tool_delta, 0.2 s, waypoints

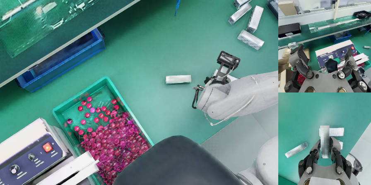R 287 1207 308, 24 83 50, 90 1 -44, 26. L -462 791 -113, -23 25 94, 97 0 24, 121. Camera 1281, 0 98 21, 100 0 0

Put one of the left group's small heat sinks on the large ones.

R498501504500500499474
